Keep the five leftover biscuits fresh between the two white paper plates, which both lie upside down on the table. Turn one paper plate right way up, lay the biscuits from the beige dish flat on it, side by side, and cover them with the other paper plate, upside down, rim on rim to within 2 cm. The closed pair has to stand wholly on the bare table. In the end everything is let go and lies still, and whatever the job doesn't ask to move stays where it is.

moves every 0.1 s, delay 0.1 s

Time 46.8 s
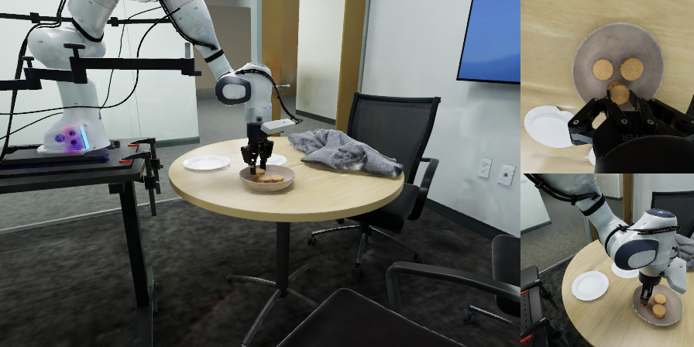C520 R497592514500600499433500426046e413445515

R466473531501496501490
R459485534501496502490
R457495535501496501490
R459499535501496500490
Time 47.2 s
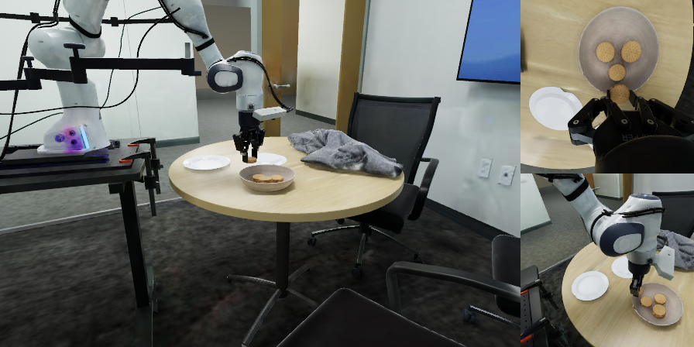C520 R489584522500600499436499423046e407437518

R460499534501497500490
R462501534501497500490
R463503533501497500490
R465505533501497499490
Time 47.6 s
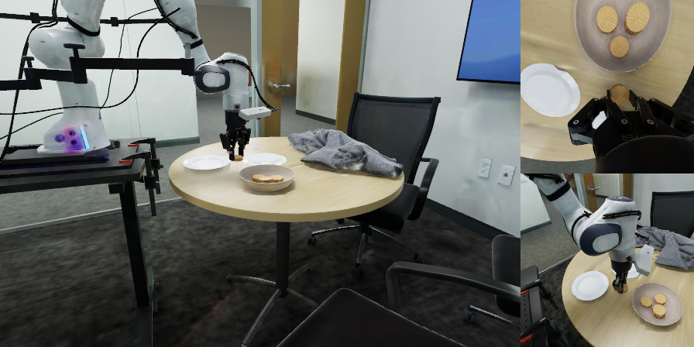C520 R477585532499600499439499421046e404432521

R466507533501497499490
R467509533500497499490
R469509530500497500490
R479506521
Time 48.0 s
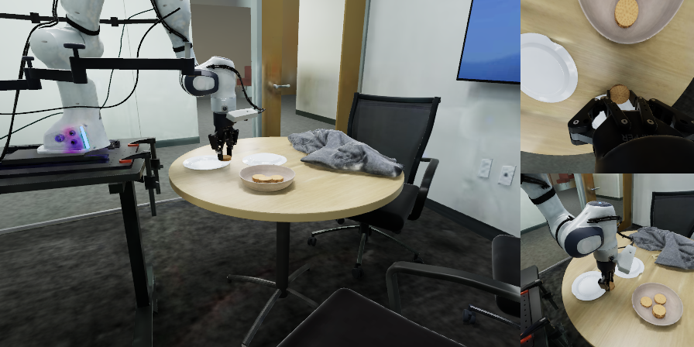C520 R465589542499600500441500419046e402431525

R484505516
R489504512500498499490
R491504511
R492504511
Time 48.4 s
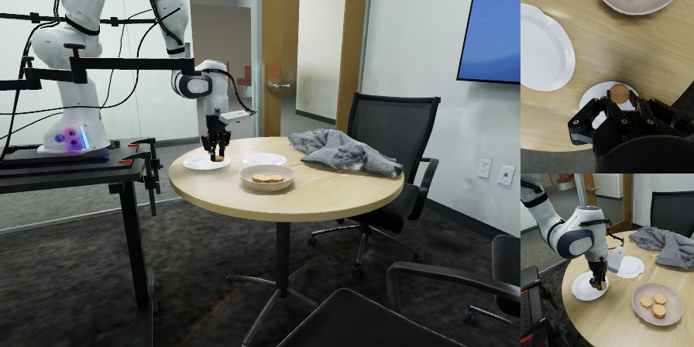C520 R458591547499600500443499418046e402430528

R494504510
R497503508
R498503507500499499490
R499503507
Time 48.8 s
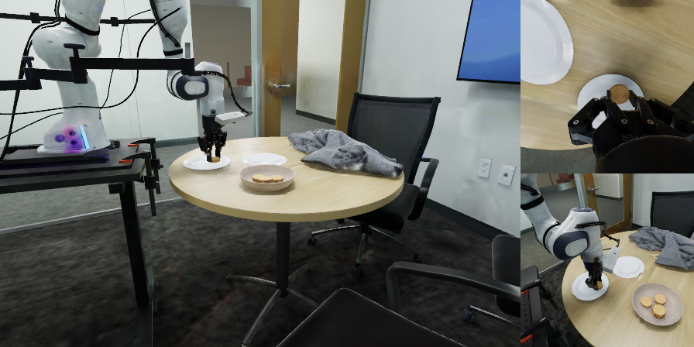C520 R454592550499600500443499418046e403430530

R499503507
R500504507
R502503505
R504502503
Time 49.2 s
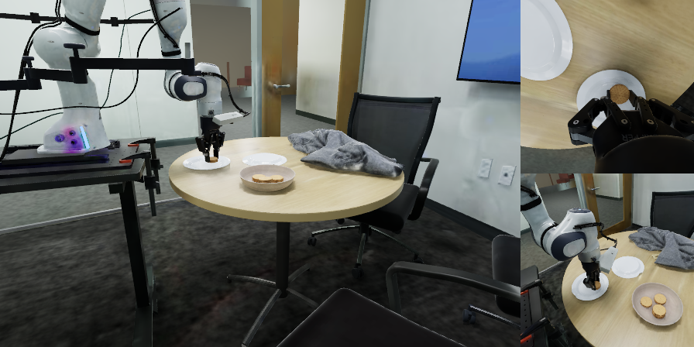C520 R452593551499600500444499417046e403430531

R506502502
R506501501
R506501501
R506502501
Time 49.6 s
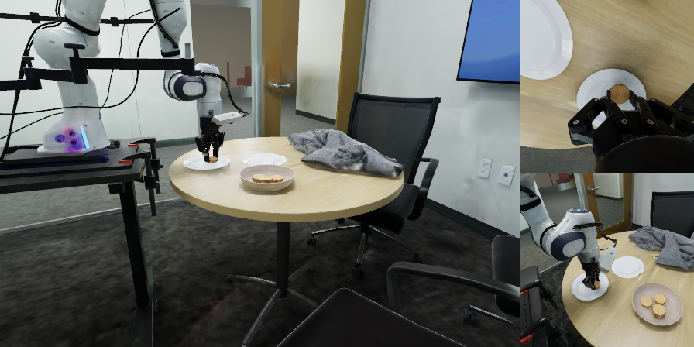C520 R452593552499600500444500417046e403430531

R505502501
R504502501
R502503501
R500503501
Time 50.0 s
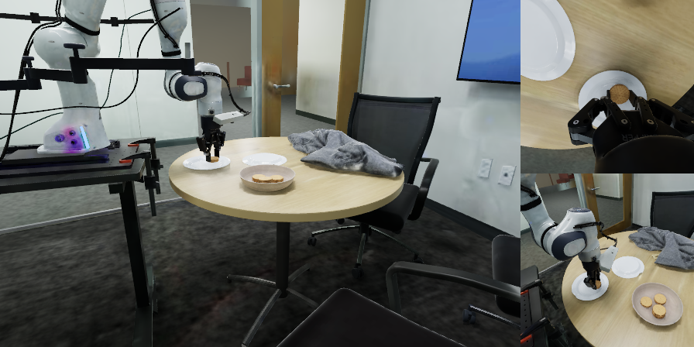C520 R453593552500600500444500417046e403431531

R500503501
hold
hold
hold
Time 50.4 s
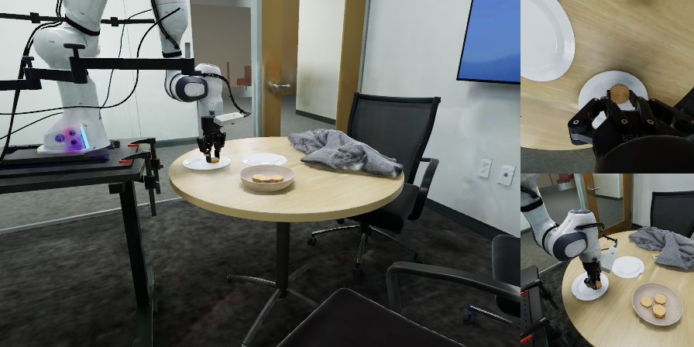C520 R454594552500600500444500417046e404431531

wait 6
R503503501
R506508502
R505512502
R503515501
R500513499
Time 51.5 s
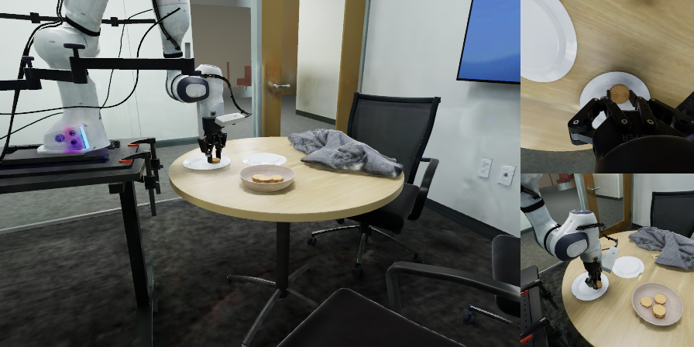C520 R455595553500600500444500417046e405432532

R500509498
R501505499500499499514
R502503499500499499510
R502502500500499499510
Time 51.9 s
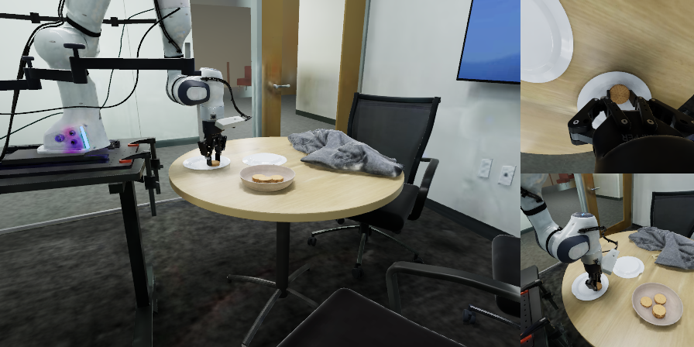C520 R454597553499600500444499417049e406434532

R502502500
R502502499
R501502499
R501502499
